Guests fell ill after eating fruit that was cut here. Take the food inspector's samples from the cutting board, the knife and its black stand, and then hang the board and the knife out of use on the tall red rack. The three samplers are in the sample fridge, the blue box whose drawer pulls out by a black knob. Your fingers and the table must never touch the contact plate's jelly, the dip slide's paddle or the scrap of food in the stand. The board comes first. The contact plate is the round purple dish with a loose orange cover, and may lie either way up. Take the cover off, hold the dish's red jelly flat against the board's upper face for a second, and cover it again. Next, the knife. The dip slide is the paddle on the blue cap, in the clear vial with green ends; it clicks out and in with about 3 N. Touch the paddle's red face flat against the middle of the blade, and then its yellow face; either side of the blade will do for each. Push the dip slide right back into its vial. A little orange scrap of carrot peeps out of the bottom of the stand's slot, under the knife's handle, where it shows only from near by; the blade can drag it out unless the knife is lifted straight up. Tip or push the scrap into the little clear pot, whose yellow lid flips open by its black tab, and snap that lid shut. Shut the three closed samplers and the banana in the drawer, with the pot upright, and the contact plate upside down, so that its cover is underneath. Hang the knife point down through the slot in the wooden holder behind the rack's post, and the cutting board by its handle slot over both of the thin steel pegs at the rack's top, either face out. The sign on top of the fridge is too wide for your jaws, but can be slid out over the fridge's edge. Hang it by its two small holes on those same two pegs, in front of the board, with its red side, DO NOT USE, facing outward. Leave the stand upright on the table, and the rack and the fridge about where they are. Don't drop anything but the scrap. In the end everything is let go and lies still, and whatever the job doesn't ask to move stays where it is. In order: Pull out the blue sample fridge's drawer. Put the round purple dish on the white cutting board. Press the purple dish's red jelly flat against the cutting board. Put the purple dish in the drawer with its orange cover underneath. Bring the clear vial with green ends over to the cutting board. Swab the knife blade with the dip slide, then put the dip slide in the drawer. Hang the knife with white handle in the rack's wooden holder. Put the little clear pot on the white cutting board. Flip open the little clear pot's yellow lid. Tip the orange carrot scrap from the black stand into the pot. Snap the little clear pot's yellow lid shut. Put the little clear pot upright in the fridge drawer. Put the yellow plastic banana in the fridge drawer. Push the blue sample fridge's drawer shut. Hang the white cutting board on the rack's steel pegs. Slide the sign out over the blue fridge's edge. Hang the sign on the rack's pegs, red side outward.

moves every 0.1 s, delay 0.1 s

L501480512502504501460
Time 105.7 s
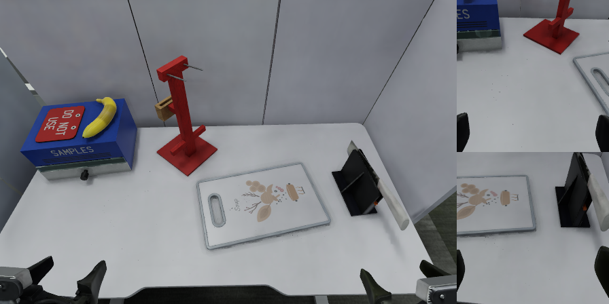C551 R568623280493553584599495511100 L427623283510553584600494492100

L502460524503508501460
L502443535508508502464
L500437541513505502483
L496441546516500503494
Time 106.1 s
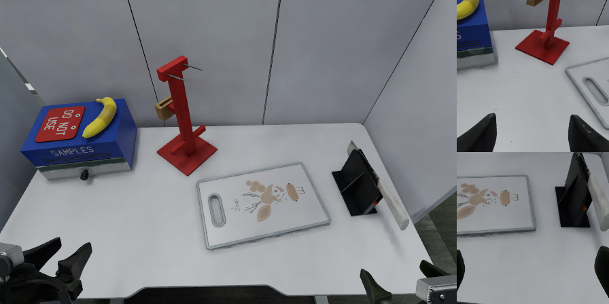C551 R568623280493553584599495511100 L428609291516549586599498483051

L493444549518496503500
L489456548517492504500
L487466546515491504500
L485473543513490505500
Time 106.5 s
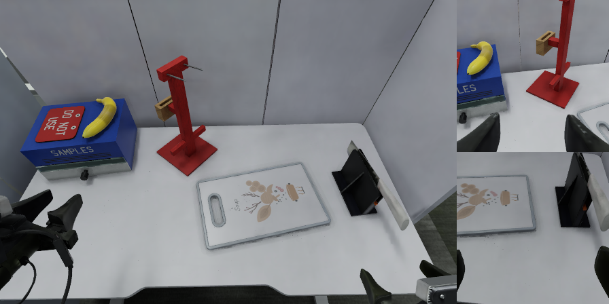C551 R568623280493553584599495511100 L425597305510536593599504488050

L489481529509493503500
L486491528507493504500
L482499530505491505500
L478505537504490507500
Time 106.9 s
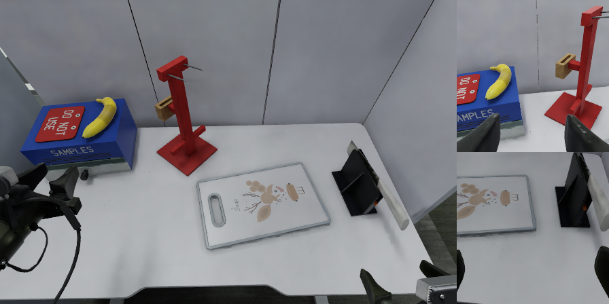C551 R568623280493553584599495511100 L421592315500528596599510497050

L484505527503493505500
L484511524501494504500
L482517523499494503500
L478524527497493504500
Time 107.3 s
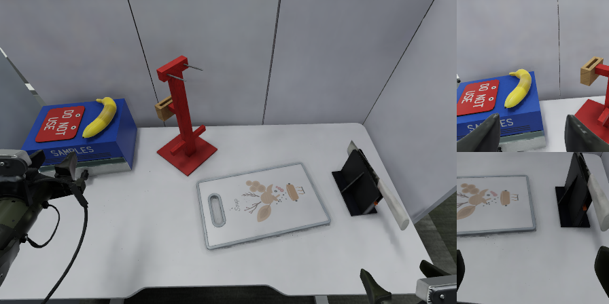C551 R568623280493553584599495511100 L415596324490526596599516506050

L485517520498496503500
L485520518497497502500
L483524518496497501500
L479531521494496501500
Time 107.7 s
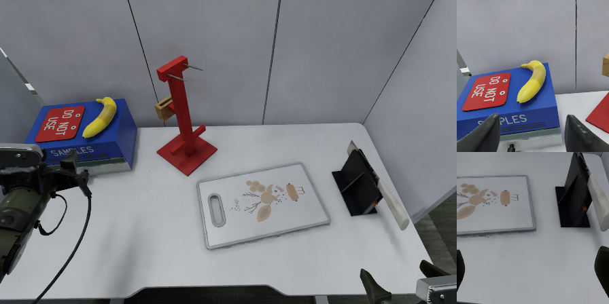C551 R568623280493553584599495511100 L408604332483530594597520512050

L485523515495498501500
L486523514495498500500
L484528514494498499500
L481533516493498498500
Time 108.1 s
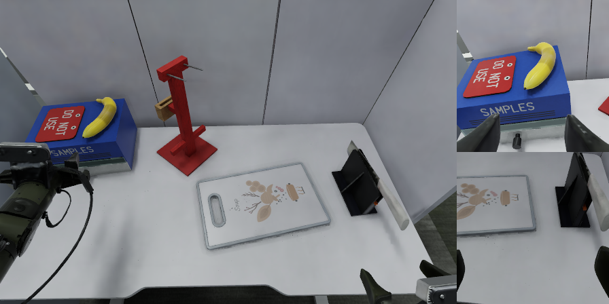C551 R568623280493553584599495511100 L403613337479536591597521514050

L486525512494499499500
L486527512494500498500
L485529512494500496500
L482535514492499495500
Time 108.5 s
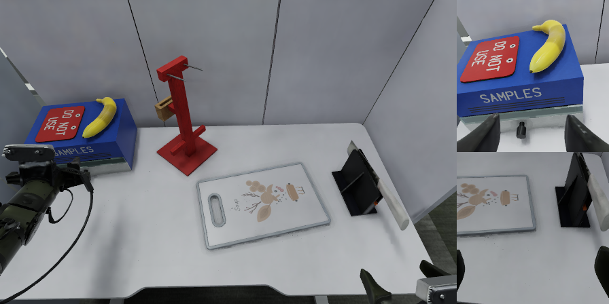C551 R568623280493553584599495511100 L397623341478544587597521513050

L488525511494500496500
L487524511495499495500
L485525513496499494500
L481532514494499493500
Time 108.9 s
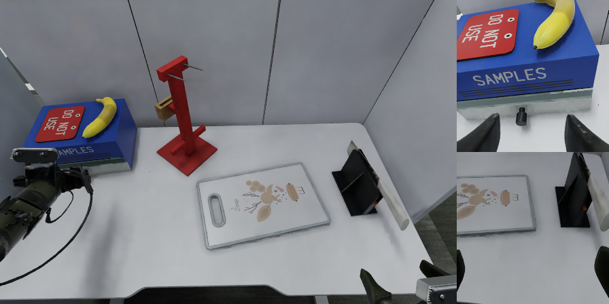C551 R568623280493553584599495511100 L393634344480553582598517512050

L487523511496500495500
L487524511496500495500
L485527512496499494500
L483531513495499493500
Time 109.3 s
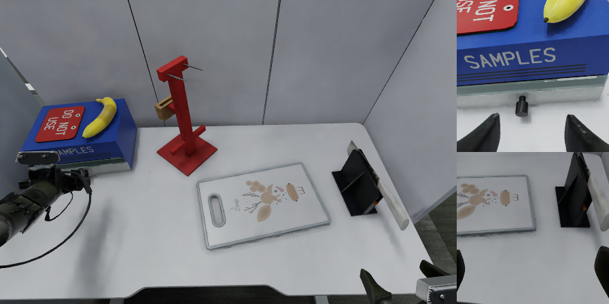C551 R568623280493553584599495511100 L388644347483560578599512512050

L486524510497499494500
L489519508498500495500
L490516508498500495500
L490515508499500496500
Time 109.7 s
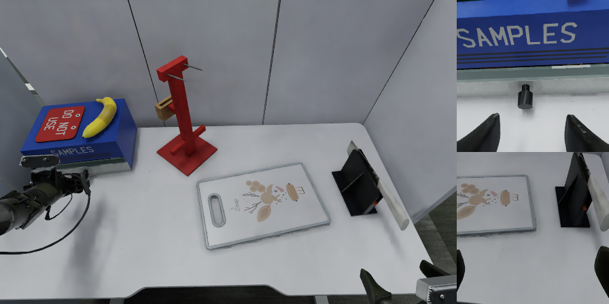C551 R568623280493553584599495511100 L384652349486564575599508512050

L492514507499499496500
L493511506499499497500
L494508506
L494506505500499498500
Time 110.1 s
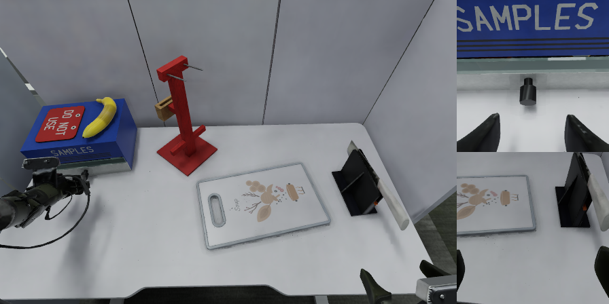C551 R568623280493553584599495511100 L382658350488567573599504512050

L494506505
L494505505500500498500
L494505505500500498500
L496503504
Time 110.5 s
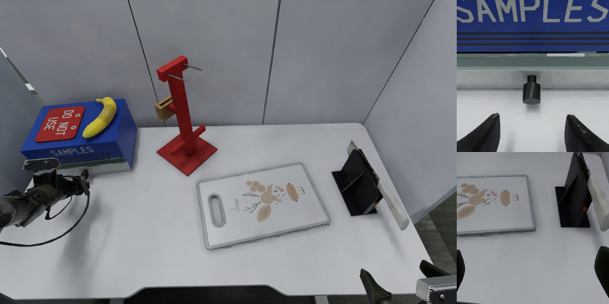C551 R568623280493553584599495511100 L381660351489568573599502512050

L498501503
L498499503
L498498503
L498498503
L499498502
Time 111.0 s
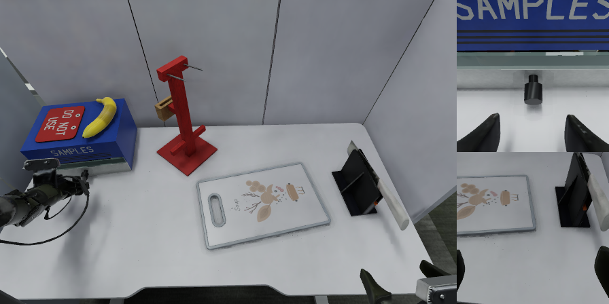C551 R568623280493553584599495511100 L380661351490568573599502512050

hold
hold
hold
L499507509
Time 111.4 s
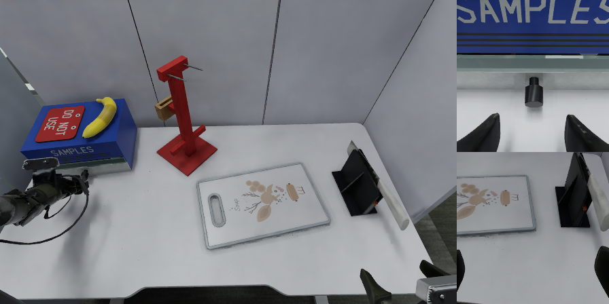C551 R568623280493553584599495511100 L380661352490568573599501513050

L498513515
L498513515
L500511515
L501509514
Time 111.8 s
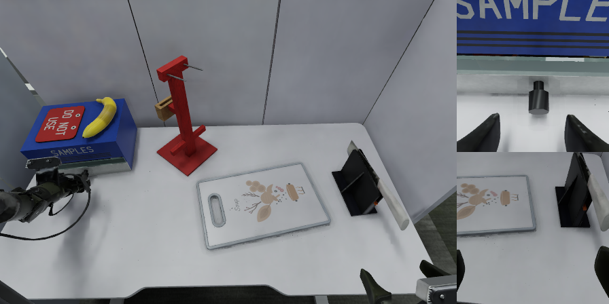C551 R568623280493553584599495511100 L378665355489568572599501514050

L502509513
L502507511
L502506509
L502505509
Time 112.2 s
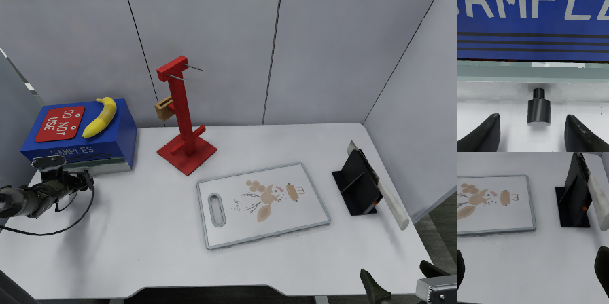C551 R568623280493553584599495511100 L378667359489568572599501514050

L502505509
L503505509
L503504508
L503502505
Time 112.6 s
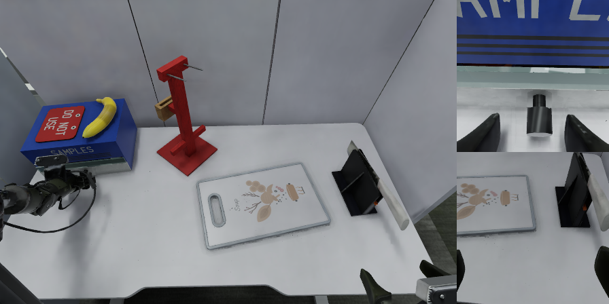C551 R568623280493553584599495511100 L378670361489568572599501514050

L503500503
L503499502501501500494
L503499502501501500494
L503499502501501500488
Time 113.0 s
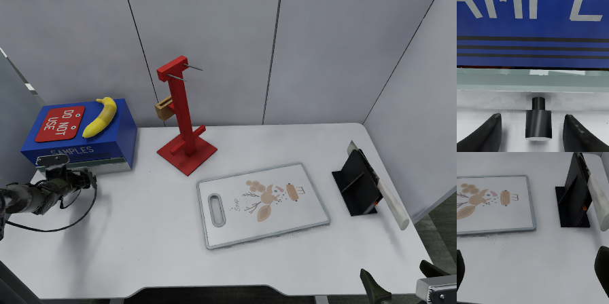C551 R568623280493553584599495511100 L378670362490568573599500514047

L502500501500500501488
L502500500500500501488
L501501500500500500488
L500501499499500500488
